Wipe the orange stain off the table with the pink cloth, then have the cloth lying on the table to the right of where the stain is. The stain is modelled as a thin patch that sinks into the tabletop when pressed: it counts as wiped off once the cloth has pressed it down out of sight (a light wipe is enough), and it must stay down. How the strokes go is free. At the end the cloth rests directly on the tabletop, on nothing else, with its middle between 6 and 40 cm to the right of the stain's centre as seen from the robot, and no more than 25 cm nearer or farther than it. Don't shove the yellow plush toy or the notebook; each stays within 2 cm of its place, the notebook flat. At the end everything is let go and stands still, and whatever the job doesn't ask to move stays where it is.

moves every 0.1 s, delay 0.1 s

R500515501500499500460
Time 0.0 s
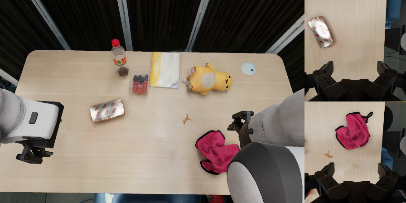C569 R559621262498600499496499400085e556535145 L434621270499600498494498400085e431534153

R500530501500498500460
R500532501500498500460
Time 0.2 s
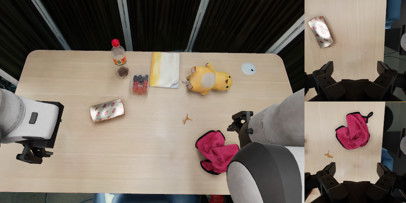C569 R559622263498600500496500400071e556535146 L434621270499600498494498400085e431534153

R500542500500497499460
R501546501500497499460
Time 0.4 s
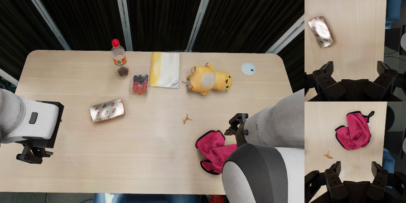C569 R559626263498600500496500400056e556534147 L434621270499600498494498400085e431534153

R501549501500496499460
R501552500500496499460
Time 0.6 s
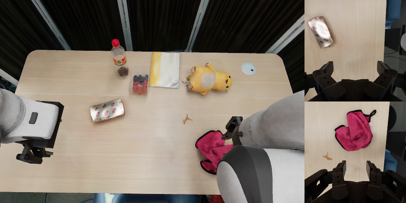C569 R559632264498600500496500400036e556533150 L434621270499600498494498400085e431534153

R501551500500496499469
R501547500500496499479
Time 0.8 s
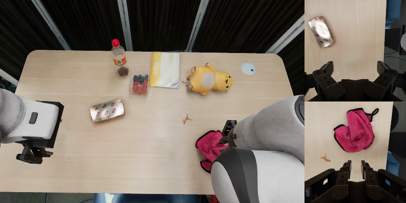C569 R559639264498600500497500400016e556532153 L434621270499600498494498400085e431534153

R501537500500496499489
R501531500500496499500
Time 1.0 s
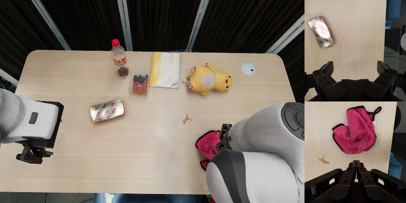C569 R559646264499600500498500400002e556530157 L434621270499600498494498400085e431534153

R501526500500497499500
R501524499500497499500
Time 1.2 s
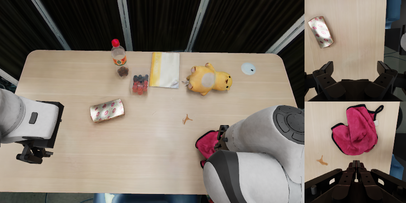C569 R559650264499600500499500400002e557529161 L434621270499600498494498400085e431534153

R501521499500497499499
R501519499500497499499
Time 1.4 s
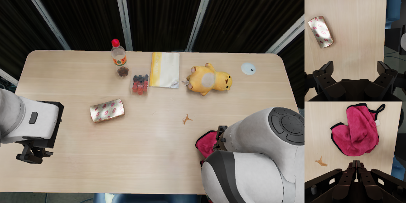C569 R559652264499600501499501400002e557529163 L434621270499600498494498400085e431534153

R501517499500497499499
R501516498500497499499
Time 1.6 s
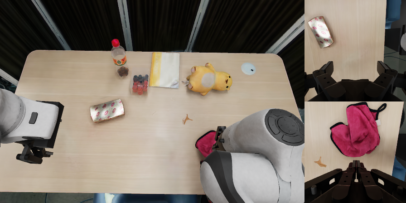C569 R559655265499600501500501400002e557528165 L434621270499600498494498400085e431534153

R501515498500497499499
R501515498500497499499
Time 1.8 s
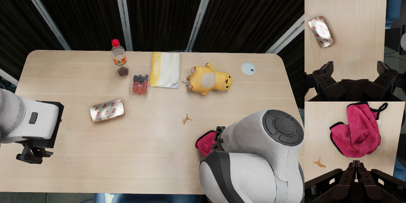C569 R559656265499600501500501400002e557528167 L434621270499600498494498400085e431534153

R501512498500497499499
R501509498
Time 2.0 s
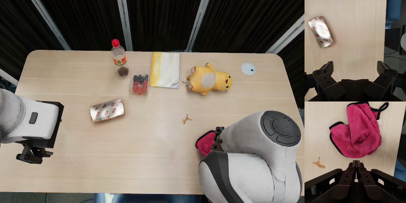C569 R559658265499600501501501400002e557528169 L434621270499600498494498400085e431534153

R501507498
R501505498
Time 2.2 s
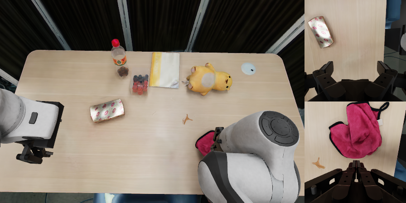C569 R559658265499600501501501400002e557527170 L434621270499600498494498400085e431534153

R501504498
R501503498
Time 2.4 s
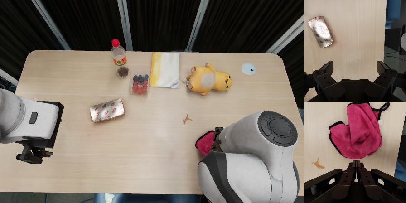C569 R559659265499600501501501400002e557527170 L434621270499600498494498400085e431534153

R501503498
R501503498
R500503498
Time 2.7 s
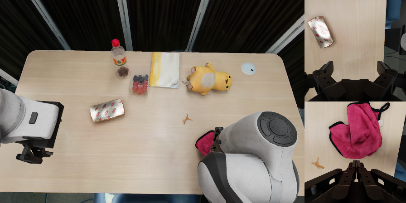C569 R559659265500600501502501400002e557527170 L434621270499600498494498400085e431534153

R500502498
hold
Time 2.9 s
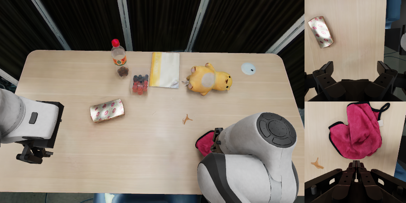C569 R559659264500600501503501400002e557527170 L434621270499600498494498400085e431534153

hold
hold
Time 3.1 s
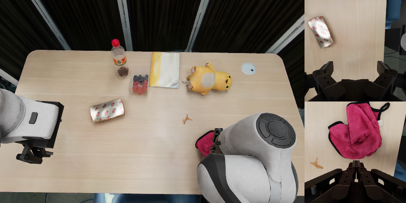C569 R559660264500600501503501400002e557527170 L434621270499600498494498400085e431534153

hold
R512510500
R523520499
R529526498
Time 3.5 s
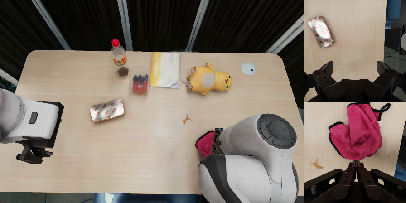C569 R561661264500600502503502400002e558527172 L434621270499600498494498400085e431534153

R533533497
R534537498
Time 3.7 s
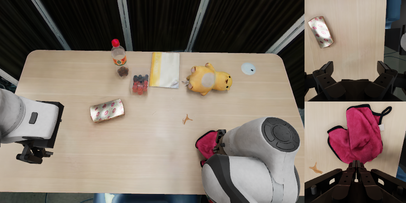C569 R564664264499600502503502400002e558527174 L434621270499600498494498400085e431534153

R531536499
R524539500
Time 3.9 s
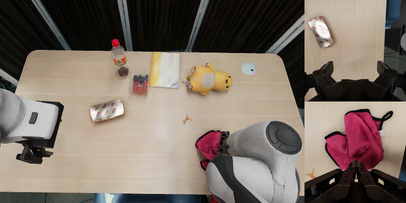C569 R570670263499600502503502400002e559527182 L434621270499600498494498400085e431534153

R518541501
R511538501
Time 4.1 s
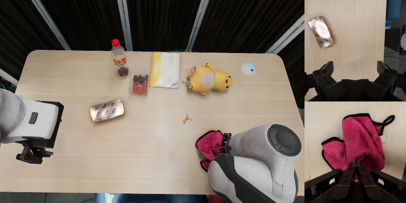C569 R572674263499600502503502400002e560527187 L434621270499600498494498400085e431534153

R507534502
R505527503
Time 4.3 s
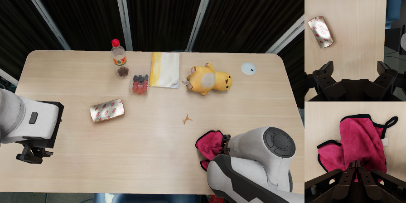C569 R573680262500600502504502400002e561528194 L434621270499600498494498400085e431534153

R503521505
R499516508
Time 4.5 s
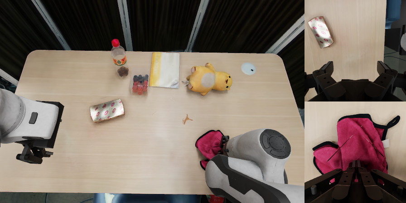C569 R574683262500600502504502400002e561529199 L434621270499600498494498400085e431534153

R494515511
R484514519
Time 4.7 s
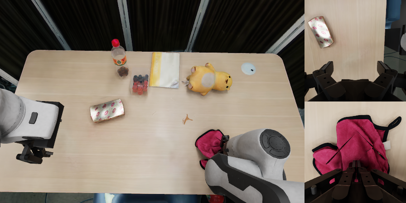C569 R574683263500600503504503400002e561529200 L434621270499600498494498400085e431534153

R476514527
R467514534497502501499
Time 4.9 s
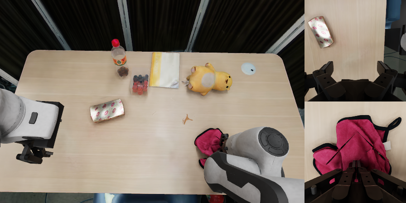C569 R573683265500600503505503400002e561529202 L434621270499600498494498400085e431534153

R462514537497503501499
R460514536496503501499
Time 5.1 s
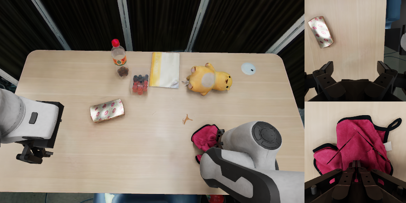C569 R569683272500600505506505400002e560530205 L434621270499600498494498400085e431534153

R459514534495504501499
R457514533495504501499
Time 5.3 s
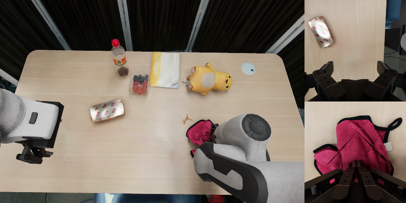C569 R564683277500600505506505400002e558531208 L434621270499600498494498400085e431534153

R456514533495504501499
R464514525495504501499
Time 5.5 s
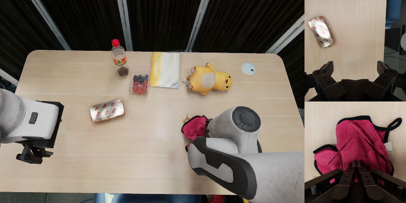C569 R560683281500600505506505400002e557532210 L434621270499600498494498400085e431534153

R462514521495504501499
R458514518495504500499
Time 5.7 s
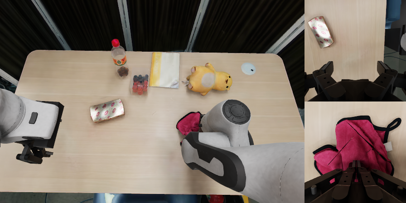C569 R554683286500600505506505400002e555533213 L434621270499600498494498400085e431534153

R452514517495504500499
R461514511495503500499
